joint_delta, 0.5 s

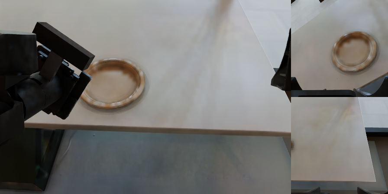R joints 0 72 72 -41 0 0, 339 -246 242, 75 1 -66, 2 -100 0, 73. L joints -8 68 48 -13 -3 28, 352 229 175, 83 -7 -55, -35 -84 -42, 54. Camera 61 36 533, 62 1 -78, 3 -100 1

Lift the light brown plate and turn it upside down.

L473531349738501756492
